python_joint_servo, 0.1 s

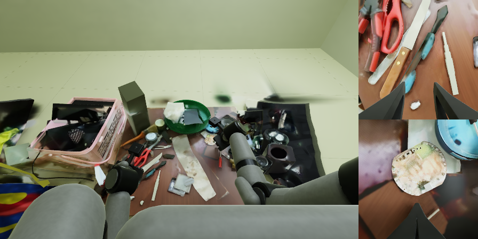R joints 0 -13 4 -76 -61 41 -53, 570 -126 22, 30 23 -92, 59 -81 -1, 0. L joints 39 15 1 -144 -50 66 -61, 373 223 95, 40 -16 -90, -37 -93 0, 33. Torso joints 178. Base. Camera 64 58 726, 69 0 -72, 0 -100 0
right.servo_j([-0.007, -0.221, 0.072, -1.335, -1.057, 0.716, -0.929])
right.gripper.move(0.000)
left.servo_j([0.677, 0.267, 0.026, -2.509, -0.873, 1.148, -1.058])
left.gripper.move(0.033)
torso.move(0.178)
base.move(0.000, 0.000, 0.000)

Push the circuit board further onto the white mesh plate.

right.servo_j([-0.030, -0.231, 0.088, -1.293, -1.052, 0.702, -0.910])
left.gripper.move(0.034)
